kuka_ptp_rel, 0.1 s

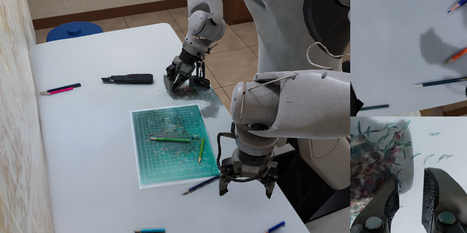R joints -82 -14 20 -127 -103 3 52, 213 -280 16, 51 1 -86, 86 2 51, 19. L joints -17 -22 41 -129 59 -48 -43, 250 270 135, 0 0 -100, -85 53 0, 90. Camera 585 687 814, -28 -69 -67, -93 37 0

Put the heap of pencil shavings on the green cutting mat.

R: PTP_REL {A1 0.11, A2 0.22, A3 0.14, A4 -0.23, A5 0.13, A6 -0.04, A7 -0.02}
R: GRIP(20.1)
L: PTP_REL {A1 -0.44, A2 -0.11, A3 0.46, A4 0.00, A5 -0.01, A6 0.13, A7 0.12}
L: GRIP(90.4)
